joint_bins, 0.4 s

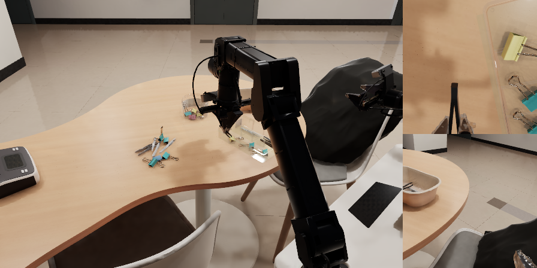R joints 7 2 0 -3 12 -2, 248 -315 132, 99 -9 -13, -8 -99 6, 88. L joints -24 138 135 -88 -3 -7, 425 131 83, -2 5 -100, -28 -96 -4, 9. Camera -119 709 565, 63 -56 -53, -66 -75 0

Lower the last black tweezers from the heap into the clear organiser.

128 128 128 128 128 128 255 100 128 128 126 122 77 0
